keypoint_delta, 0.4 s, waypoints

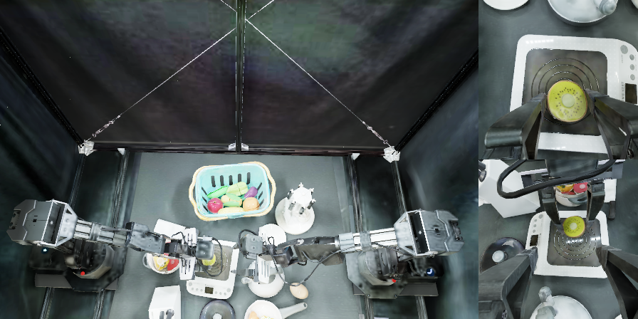R -2 1062 200, -83 56 0, 6 8 99, 62. L -86 1161 221, 62 79 -2, -3 0 -100, 41. Camera 1227, 1 89 45, 100 -1 0

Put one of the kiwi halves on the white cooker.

R500500500500500500500500500 L507504498500502541497502459
